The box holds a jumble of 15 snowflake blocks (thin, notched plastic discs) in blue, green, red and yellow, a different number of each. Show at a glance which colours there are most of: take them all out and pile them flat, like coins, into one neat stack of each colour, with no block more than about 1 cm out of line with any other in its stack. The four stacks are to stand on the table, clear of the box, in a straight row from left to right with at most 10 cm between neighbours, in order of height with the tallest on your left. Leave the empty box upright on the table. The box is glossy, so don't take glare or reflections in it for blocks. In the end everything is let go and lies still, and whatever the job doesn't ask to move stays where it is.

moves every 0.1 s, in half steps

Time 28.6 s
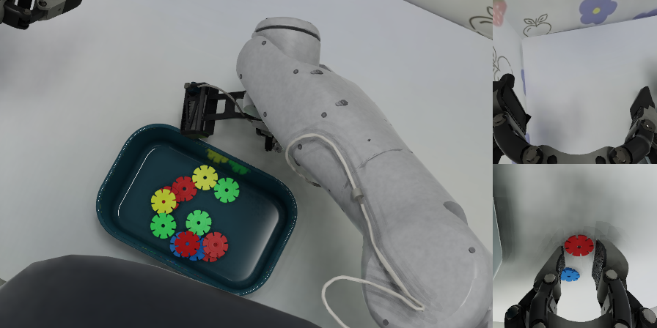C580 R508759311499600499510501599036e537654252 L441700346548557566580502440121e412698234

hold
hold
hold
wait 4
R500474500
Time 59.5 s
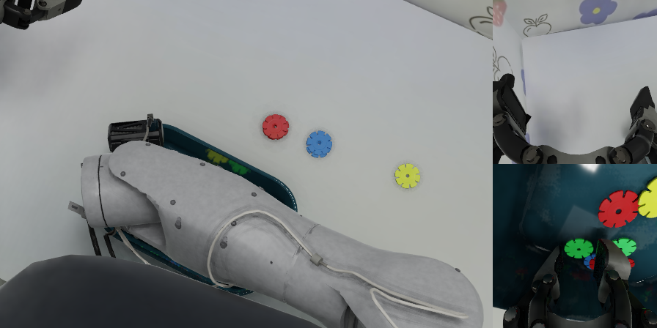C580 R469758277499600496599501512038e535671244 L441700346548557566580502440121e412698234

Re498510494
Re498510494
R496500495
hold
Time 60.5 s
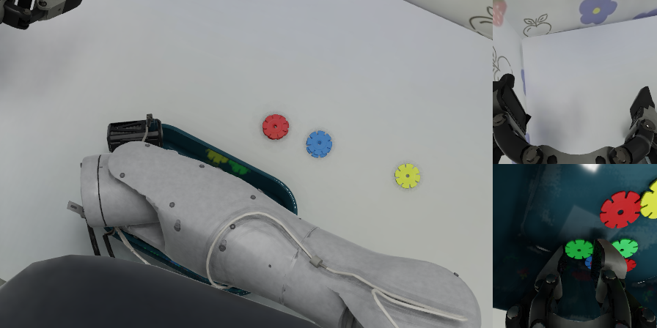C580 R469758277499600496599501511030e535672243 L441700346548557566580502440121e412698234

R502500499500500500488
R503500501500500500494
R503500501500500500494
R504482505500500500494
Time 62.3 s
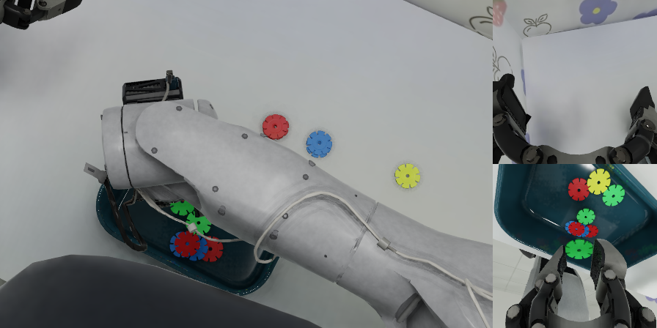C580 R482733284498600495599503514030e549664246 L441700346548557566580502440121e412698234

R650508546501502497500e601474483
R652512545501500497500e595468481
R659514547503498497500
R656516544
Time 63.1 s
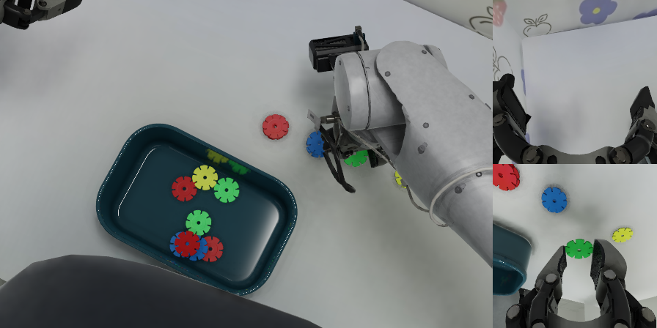C580 R533743300499600496599502517030e573659238 L441700346548557566580502440121e412698234

R538576505
R513572500
R499554498
R497540497
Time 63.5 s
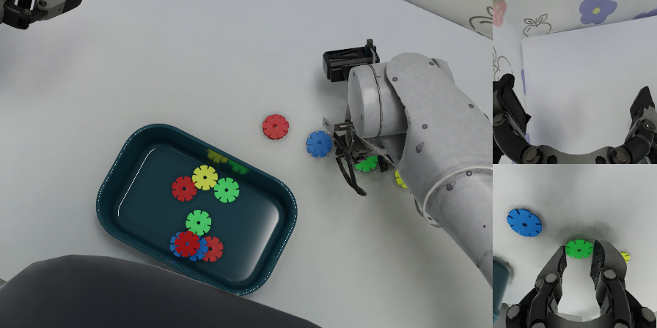C580 R539758300499600495599502516030e569664237 L441700346548557566580502440121e412698234

R497520499
R497508499
hold
hold
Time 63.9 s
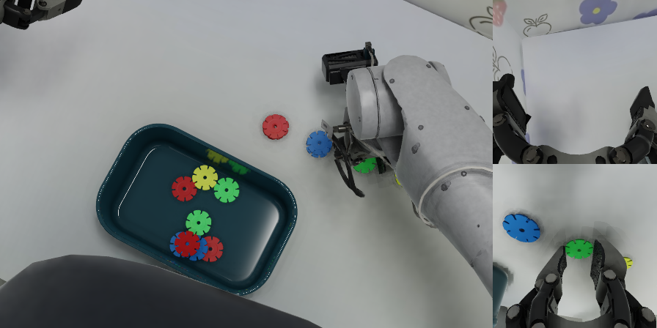C580 R539759300499600495599502516029e568665237 L441700346548557566580502440121e412698234

R498502501502498499514
R498500501502498499508
hold
hold
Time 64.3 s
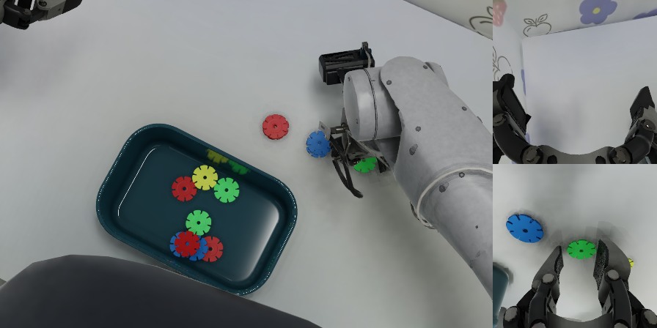C580 R538759301499600496599502517038e568665237 L441700346548557566580502440121e412698234

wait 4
R500474500500498500500
R497446499500496500500
R482414496503470501500
R465398492505446502500
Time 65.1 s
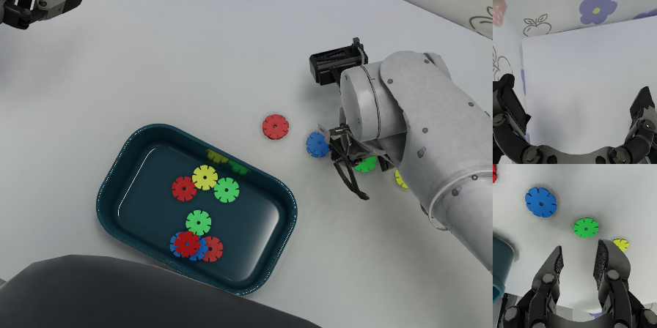C580 R535748298499600495595502531038e573660237 L441700346548557566580502440121e412698234

R452418486507434502500
R446444482504430500500
R441468475503428501500e498460518
R439478480505430502500e493462520
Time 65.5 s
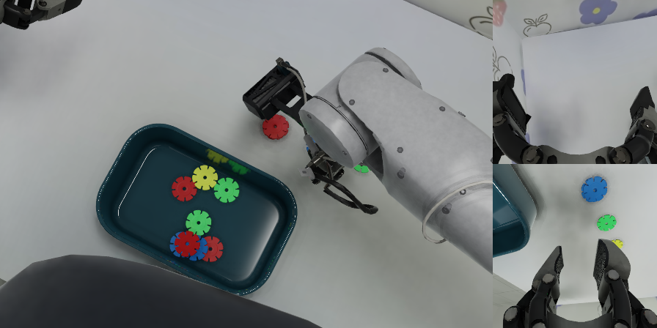C580 R524738294499600498568502574038e575652239 L441700346548557566580502440121e412698234

R444484481504430500500
R443488479503428503500
R441492480503428503500
R443494479503430503500
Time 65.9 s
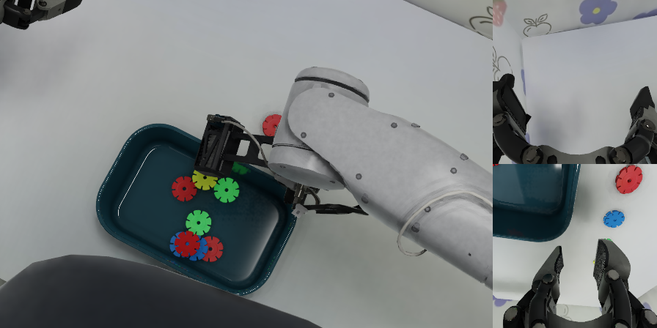C580 R514736290498600500528501596038e573649242 L441700346548557566580502440121e412698234

R441494480501430504500
R443494479501430504500
R438496478501430504500
R437496475500428504500
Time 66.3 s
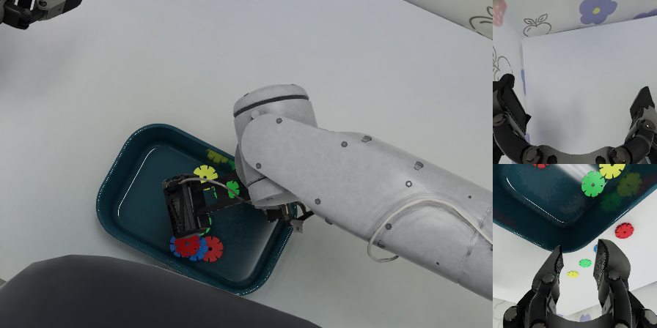C580 R502735285495600499470500595038e567647246 L441700346548557566580502440121e412698234

R430500473500428504500
R427504472499430503500
R419530466497434503500e420458539
R420550468497436503500e398446543
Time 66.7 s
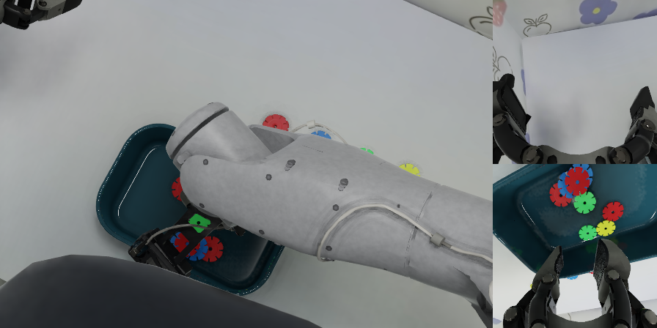C580 R486739279492599494428498570038e557645250 L441700346548557566580502440121e412698234

R453570483501456497500
R476582492500478496500
R488570490497494499500e455522504
R490550491e460500507
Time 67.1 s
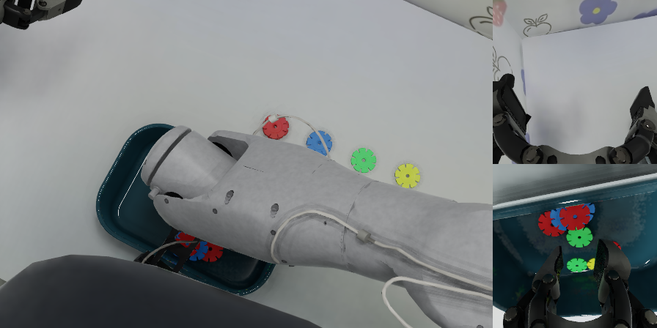C580 R481753277493600493419499559038e545646253 L441700346548557566580502440121e412698234

R501522502
R501506504
hold
R496498501
R496498501
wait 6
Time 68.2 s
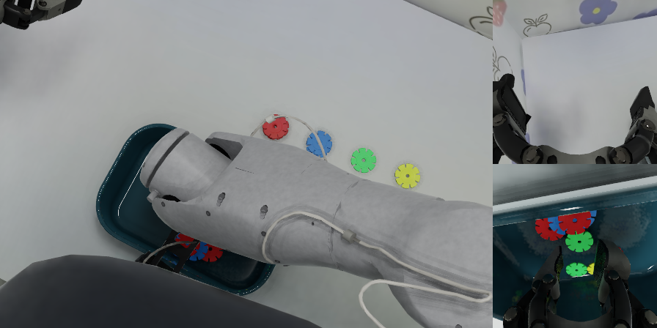C580 R481755277494600493419499558038e543646253 L441700346548557566580502440121e412698234

hold
R500504500
R500508500
R500512500e482488504
R499512496e478486504
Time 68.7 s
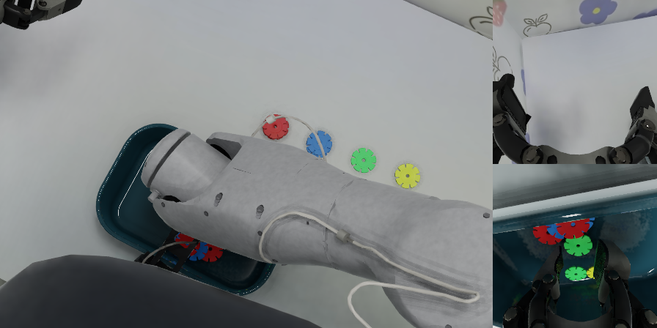C580 R481756277493599493419499559038e542645254 L441700346548557566580502440121e412698234

R503508501
R501508502
R500508500
R499508496
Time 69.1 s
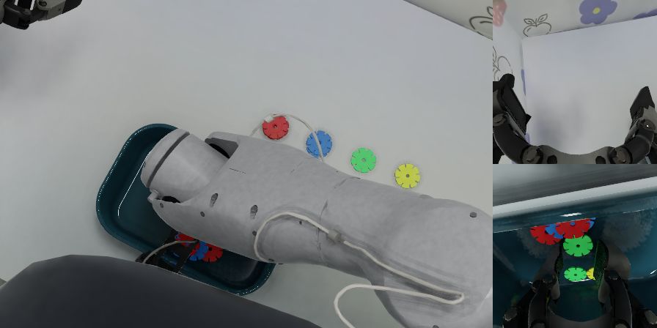C580 R481758278494600493419499558038e540644254 L441700346548557566580502440121e412698234

R499506496e486490503
R499504498e486488503
R500500500500500500500
R500500500
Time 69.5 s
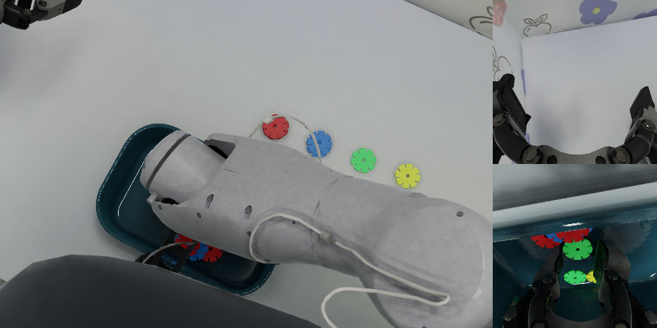C580 R481758277494600493419499559038e538643254 L441700346548557566580502440121e412698234

hold
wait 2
R503500501500500500494
R503500501500500500494
R503500501500500500488
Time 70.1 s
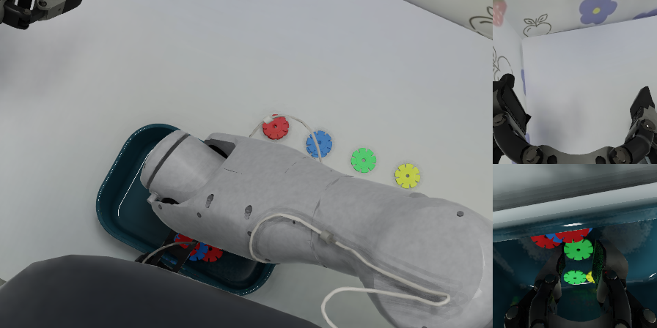C580 R481758277493600493419499558031e538643254 L441700346548557566580502440121e412698234

R502500499500500500488
R502500499502500499488
R503502501502500499494
R502502499499500498494
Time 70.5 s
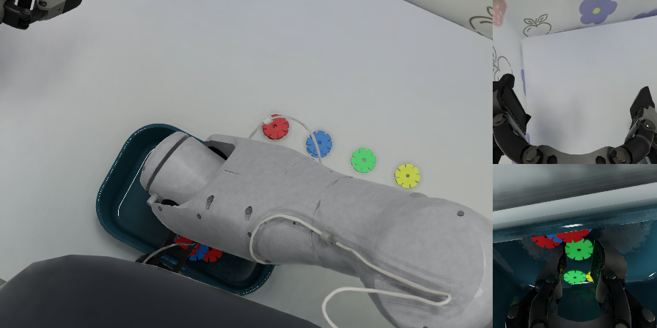C580 R481758277494600494419498558030e538643254 L441700346548557566580502440121e412698234

R502482499499500498494
R499462498500500500504
R498426501
R503402503
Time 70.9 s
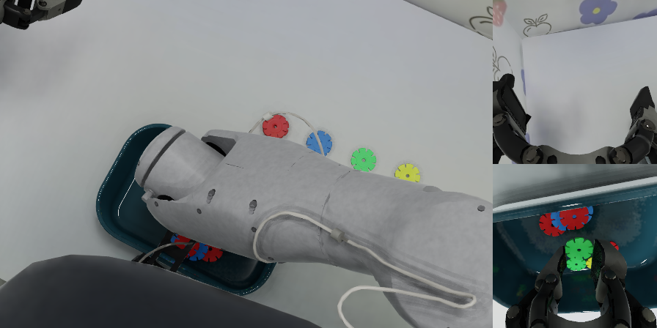C580 R480748276494600493419499559030e540636255 L441700346548557566580502440121e412698234

R502408506
R502426506
R503460503e497458499
R501486504e493476498
